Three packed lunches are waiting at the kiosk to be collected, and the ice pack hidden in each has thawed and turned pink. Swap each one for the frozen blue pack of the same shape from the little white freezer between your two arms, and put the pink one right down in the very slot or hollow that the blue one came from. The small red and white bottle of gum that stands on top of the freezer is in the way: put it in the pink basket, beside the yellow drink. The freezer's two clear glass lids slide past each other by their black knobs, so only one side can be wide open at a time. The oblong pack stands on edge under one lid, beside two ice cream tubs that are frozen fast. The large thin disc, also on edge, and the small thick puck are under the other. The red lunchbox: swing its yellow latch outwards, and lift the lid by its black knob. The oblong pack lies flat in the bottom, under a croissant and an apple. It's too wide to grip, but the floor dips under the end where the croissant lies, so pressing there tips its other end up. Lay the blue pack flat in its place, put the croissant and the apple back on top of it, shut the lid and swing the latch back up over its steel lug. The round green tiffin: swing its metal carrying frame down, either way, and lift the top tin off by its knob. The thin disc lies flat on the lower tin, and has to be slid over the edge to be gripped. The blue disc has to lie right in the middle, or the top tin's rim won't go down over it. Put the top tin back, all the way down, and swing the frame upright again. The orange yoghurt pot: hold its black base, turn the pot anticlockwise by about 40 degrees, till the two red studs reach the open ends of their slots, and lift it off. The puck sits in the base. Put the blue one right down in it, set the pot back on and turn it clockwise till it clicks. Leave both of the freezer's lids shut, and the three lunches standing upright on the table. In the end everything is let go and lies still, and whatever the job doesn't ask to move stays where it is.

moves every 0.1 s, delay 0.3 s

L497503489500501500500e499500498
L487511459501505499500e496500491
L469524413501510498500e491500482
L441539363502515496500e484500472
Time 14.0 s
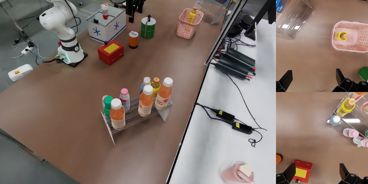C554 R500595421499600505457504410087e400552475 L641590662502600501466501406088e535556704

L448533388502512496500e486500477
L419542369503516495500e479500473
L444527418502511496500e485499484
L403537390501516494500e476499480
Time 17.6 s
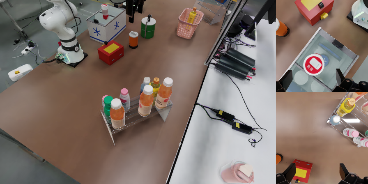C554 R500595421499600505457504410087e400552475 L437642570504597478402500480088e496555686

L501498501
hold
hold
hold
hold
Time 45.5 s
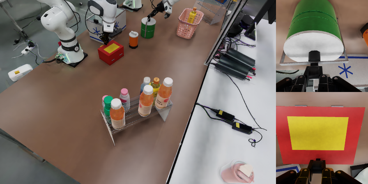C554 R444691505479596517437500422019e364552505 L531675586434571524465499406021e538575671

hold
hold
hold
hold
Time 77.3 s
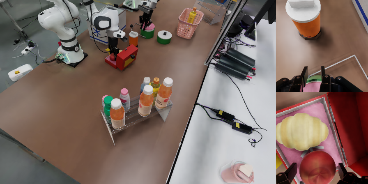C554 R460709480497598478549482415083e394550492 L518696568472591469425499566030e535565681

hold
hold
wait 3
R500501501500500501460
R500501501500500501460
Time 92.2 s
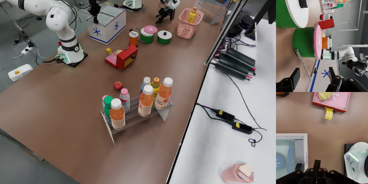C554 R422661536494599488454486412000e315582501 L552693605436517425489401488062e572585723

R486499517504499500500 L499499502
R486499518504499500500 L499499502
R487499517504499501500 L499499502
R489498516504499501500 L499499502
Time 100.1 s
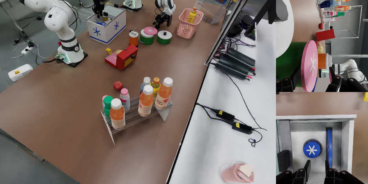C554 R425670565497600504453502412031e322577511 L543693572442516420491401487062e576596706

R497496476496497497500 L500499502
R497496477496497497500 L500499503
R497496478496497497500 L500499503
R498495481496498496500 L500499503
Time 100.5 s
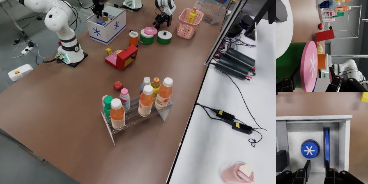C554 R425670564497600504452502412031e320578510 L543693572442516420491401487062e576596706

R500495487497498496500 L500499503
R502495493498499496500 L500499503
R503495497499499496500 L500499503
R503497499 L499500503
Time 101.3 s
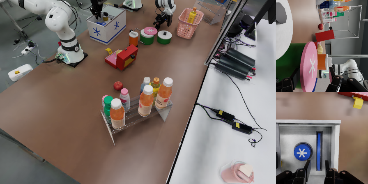C554 R424669558501600500455500411031e316584508 L543692572442517420489401487062e576596706

R500501502
R500501502
R500501502
R500501502
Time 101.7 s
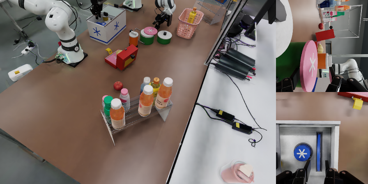C554 R424669558501600500455500411031e315584508 L543693572442517420489401487062e576595706

R500501502
R500501502
R500501502
R500501502
R500501502
R500501502
R501500502
R502499502
R502499502
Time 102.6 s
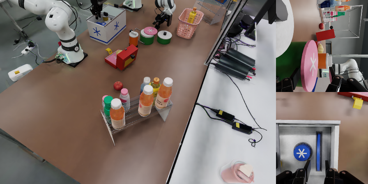C554 R424669558500600500455500411031e316584508 L543693572442517420490401486062e576595706

R502498502
R502499502
R502499501
hold
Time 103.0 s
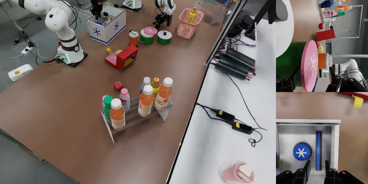C554 R424669558500600500455500411031e316583508 L543693572442517420490401486062e576595706

hold
hold
hold
R500509499
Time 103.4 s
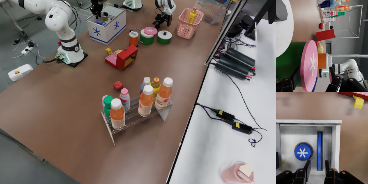C554 R424669558500600500455501411031e317583508 L543693572442517420490401487062e576595706

R501518499500501501500
R500526498
R499531498
R498531500
R498527502
R498522502
R498519502
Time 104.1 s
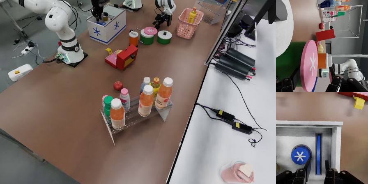C554 R425674557500600498455498411031e318581509 L543693572442517420490401487062e576595706

R498517502
R499516501
R499516501e496508506
R499516501e496508506
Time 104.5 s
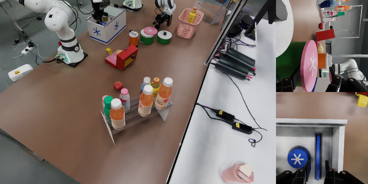C554 R425679558499600498455498411031e320580511 L543693572442517420490401487062e576595706

R499513500
R500510500
R500507500502502499500
R500506500503502499500
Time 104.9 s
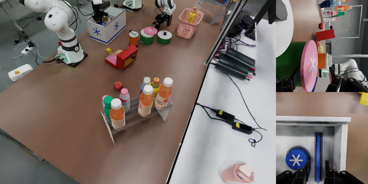C554 R424682558499600498456498410031e320580512 L543693572442517420490401487062e576595706

R500506500503502499500
R500506500503502499500
R500505499
R500503498
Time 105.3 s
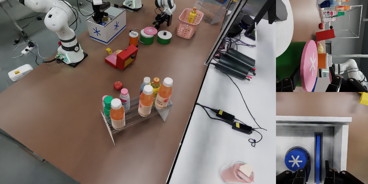C554 R424683558499600499455498411031e320580513 L543693572442517420490401487062e576595706

hold
hold
R501498500
R501498500
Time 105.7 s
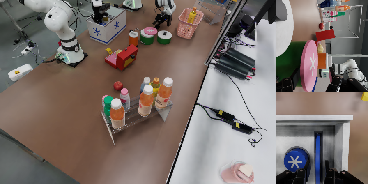C554 R424685558498600500454500411031e320580513 L543693572442517420490401487062e576595706

R501498499
R501498499
hold
hold
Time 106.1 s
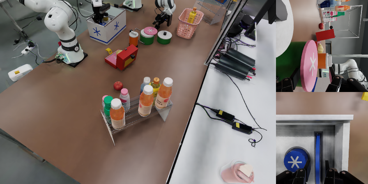C554 R424685558499600501454500411031e320581513 L543693572442517420490401487062e576595706

R498500499
R497500500
R497500500
R497500500
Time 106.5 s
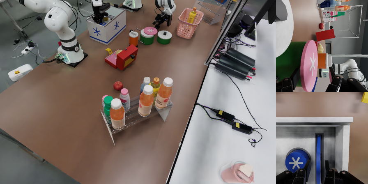C554 R425684558501600500454501411031e319582513 L543693572442517420490401487062e576595706

R497500500
hold
hold
hold
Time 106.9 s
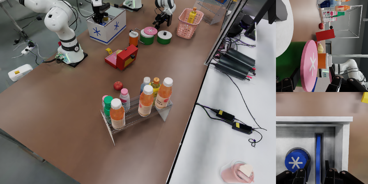C554 R425684558500600500454500411031e319582513 L543693572442517420490401487062e576595706

hold
hold
R500499500500500500468 L500500500500500500460
R500499500500500500468 L500500500500500500460
R500499500500500500470 L500500500500500500460
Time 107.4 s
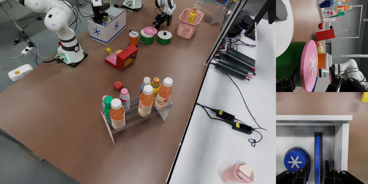C554 R424684558500600500454500411031e319582513 L543693572442517420490401487062e576595706

R500499500500500500486 L500500500500500500460
R500499500500500500492 L500499499500500500473
R500499500500500500492 L500499499500500500482
R500499500500500500492 L500499499500500500493
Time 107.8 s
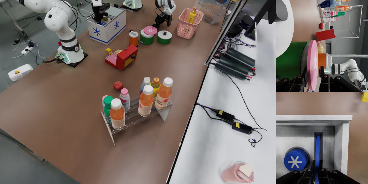C554 R424684558500600500454500411008e319582513 L543693572442517420490401486019e576595706

L500499499500500500493
L500499499500500500493
L500499500
L499500500
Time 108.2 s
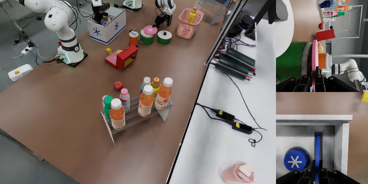C554 R424684558500600500454500411008e318582512 L543693572442517420490401486008e576595706

L499500500
hold
R501490499 L501490502
R501480499 L503480504
R501466499 L502474504501500500493
R501456499 L500471505
R502449500 L497472507502500499493
R503458500497500498492 L495479509
R504449499497501498492 L481474500508498496493
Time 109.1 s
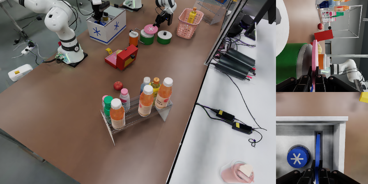C554 R424677558498600502454501411008e317583510 L544688571442517421490402486008e574591706

R505439498497501498492 L467468491514497493493
R505427498497501498492 L454461483519496489493
R506421498497501498492 L446458480522497486493
R511440491499501498492 L450464484522498485493
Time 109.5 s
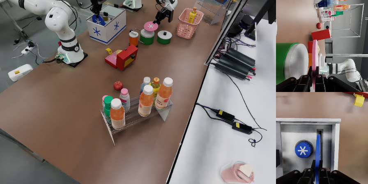C554 R423665558498600503455502411008e315584508 L542681570442520421488402483008e570585706

R516461484500501498492 L459470488520497485493
R520478476501501498492 L469475491518496487493
R518490478 L485485497512496490493
R521494470502499498492 L488488497512496491493
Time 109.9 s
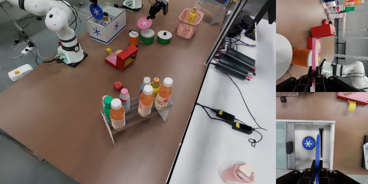C554 R423645558499600504456504410008e315584505 L525668562445540427479408466008e555570700

R525496461504498497492 L488490497512497491493
R530496452506498496492 L483489494513496491493
R529497457505499495492 L487490493510496492493
R532500457506499495492 L486488491510496491493
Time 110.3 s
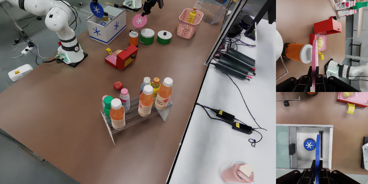C554 R425640553499600510457508410008e315583504 L514661559451557434470418451008e534558696

R535503456507498494492 L486488490511496490493
R538504452508498494492 L484487488512496490493
R534505458506499494492 L489488489509496492493
R534508458506499495492 L488487489508496492493
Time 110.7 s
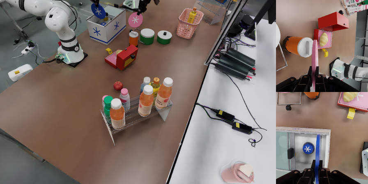C554 R430639543500598519459517410008e315583502 L506658558456567440465426443008e524555694

R536511459506499495492 L487489490509496492493
R540514456507498495492 L483489490511496492493
R536513461506499497492 L487491491509497495493
R538516462507498498492 L485491492510498495493
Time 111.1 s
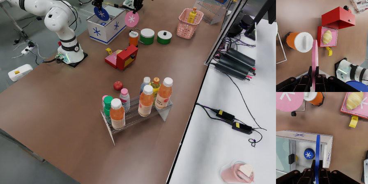C554 R437640534503595530463529412008e315582502 L498655555464577448460437434008e516553693

R542517463508498499492 L484493493511498494493
R547520462510497499492 L481493492513498493493
R541518467508498500492 L485494491510498495493
R545520470510498501492 L481495490510498495493
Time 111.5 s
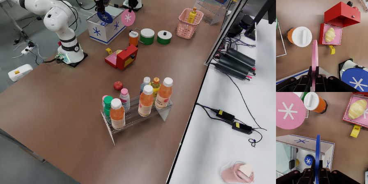C554 R445642524508591541468541415008e320577502 L489651554472586457457449426008e511553692

R548521473511498500492 L479498489511498495493
R555520474514497499492 L475499488513498495493
R549517478511498500492 L479502486511499497493
R553519480512498500492 L475504484511500498493
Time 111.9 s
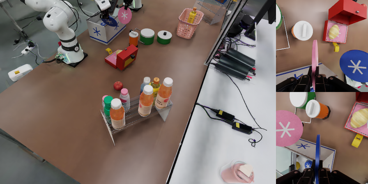C554 R453647516509586551473551418008e330567499 L481645554482592466455462419008e509554690

R557521483513498500492 L473505484512500497493
R561523484515498499492 L467505484514499496493
R552522485511499500492 L474507483512500498493
R554526488511498500492 L472507483511500498493
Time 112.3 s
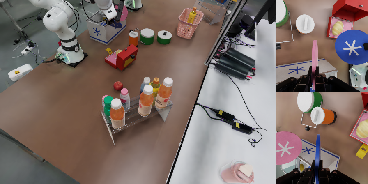C554 R463649513509577563478563425008e346557494 L471641555489597476454474415008e507556685

R556527494511497500492 L472509484511499498493
R560528499513497499492 L468508486512499497493
R550526499511497500492 L473510485510499498493
R550529502511497501492 L470512486508500499493
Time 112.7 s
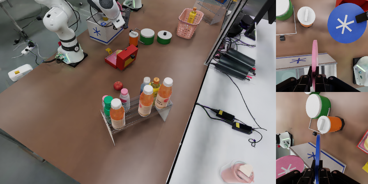C554 R473652511509569572482572433008e362551490 L462637555494599485454484413008e506559678

R551529505512496500492 L469514486508500499493
R555530508513496499492 L466515489508500499493
R547529506511497500492 L473516488507500499493
R548532508511497501492 L470519489505500500493
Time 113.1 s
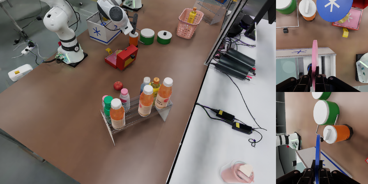C554 R485655513509559580487580442008e381549485 L451634556499600493454493411008e501564671

R548534512511497501492 L469522490504500501493
R551534515512497500492 L466523493504500501493
R543533513510497500492 L474523492504500501493
R543536516510497500492 L478525492503500500493
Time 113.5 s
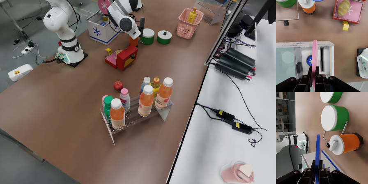C554 R497659517507548588491588453008e400552482 L438632558500600497454497411008e495569665

R543537520510497500492 L481528490
R545538524511497500492 L482531491
R539535520509498501492 L486530491
R538540520510498501492 L493540489
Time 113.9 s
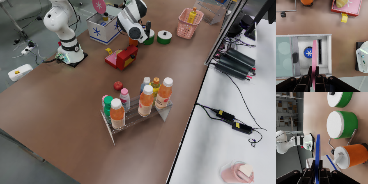C554 R507663522505539592495592461008e415558481 L428633560500600498455498411008e491572663

R537543520510498500492 L499549487
R538545522510498500492 L502557486
R533543518509499501492 L504556486
R530542516508499501492 L504555489
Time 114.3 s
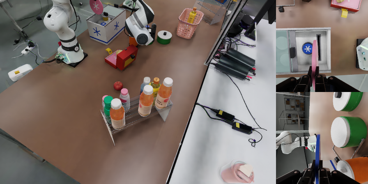C554 R515667528502532595498595468008e426564480 L424636561501600498455499411008e489574662

R526540513508500501492 L506551490
R523537512507500501492 L506547491
R520535510506501501492 L507544492
R517533509505501501492 L508541492
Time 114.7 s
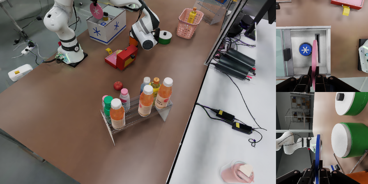C554 R523673534500526597500597474008e436572479 L423645560501600499455499411008e489576660

R515530507505501501492 L508538492
R513529506505501502492 L508536492
R512528505505501502492 L507534492
R512528505505502502492 L507534492
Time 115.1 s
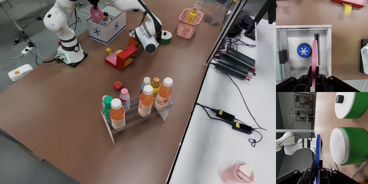C554 R527678538499522598501598478008e442578479 L423652559501600499455499411008e489576659

R512528505505502502492 L506534492
R510527504504502502492 L507533492
R508525503504502502492 L507530492
R507523502503502502492 L507528492
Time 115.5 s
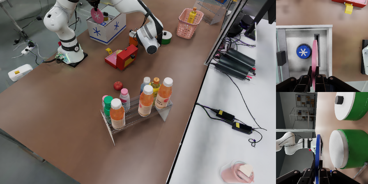C554 R528680539498521598502598479008e444581479 L423654559501600499455499411008e489577659

R506521501503502502492 L507526492
R506520501503502502492 L506526492
R505521501503502502492 L506525492
R504520500503502502492 L505523494
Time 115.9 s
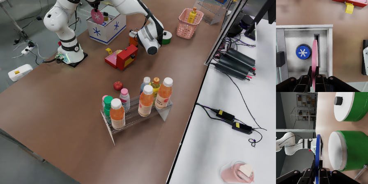C554 R530681540498520598502598480008e445583478 L423656559501600499455499411008e490577659

R503518499502502502492 L503516496
R502513498 L501508498
R502507499
L498494501
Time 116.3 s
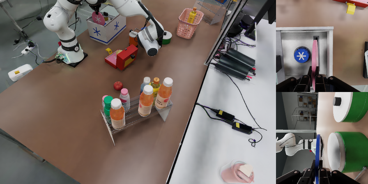C554 R530684540499518598501598482008e447585478 L424661558501600500455500410008e490579657

R500498501 L498493501
R499497501 L499494501
R498498501 L501495500
R497498500 L503496500
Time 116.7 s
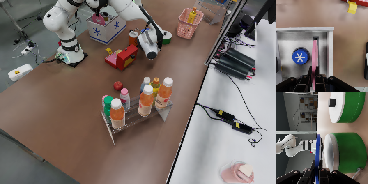C554 R531687539500516599500599484008e448588476 L424664557500600500455500411008e490580656

R497498500 L503497501
R497498500 L503498501
R496498500 L502499502
R496499500 L502500502
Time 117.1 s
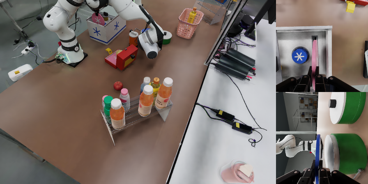C554 R532687540500516599500599484008e448588476 L424662557500600499454499411008e490580657

R496500500 L501501502
R496500500
R497501500
R498501500
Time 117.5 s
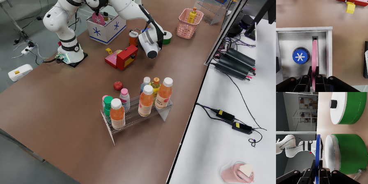C554 R532686540500517599500599483008e448588476 L424662557500600500454500411008e490579657

hold
hold
hold
hold
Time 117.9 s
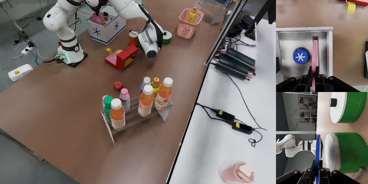C554 R531686540500517599500599483008e448587477 L424662557500600500454500411008e491579657

R500507504500499500492 L501503501
R501512509 L502505501
R501515512501498500492 L502507501
R501517512 L503507501
R503517511 L502510501
R505517509 L501511500
R506515507 L500512499
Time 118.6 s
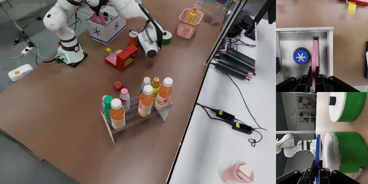C554 R530688542499518598499598482008e448587478 L425663558501600500454501411008e491579657

R508511505503500499492 L499513498
R509509504503500498492 L498514497
R510507503503500498492 L498514497
R510506503503500498492 L498512497
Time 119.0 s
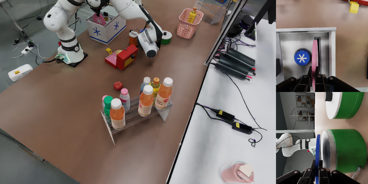C554 R529691544498519598498598481008e449588479 L426665558501600501454501411008e491579657

R510506503503500498492 L498509497
R509506503503500498492 L498508497
R508506503503500498492 L498508497
R506504502503500498492 L498508497
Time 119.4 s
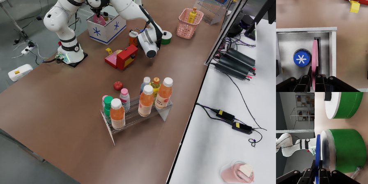C554 R529691544498519598498598481008e449589479 L425666558501600501454501411008e491579656

R503502501 L498508497
L498507498
R499499497 L498505498
R499498497 L499503498
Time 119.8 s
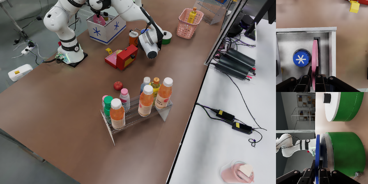C554 R531693545498517598499598483008e451592478 L425667558501600500454501411008e491580656

R499497498 L499500498
R499497499 L500499498
R498497501 L500498499
R498497501
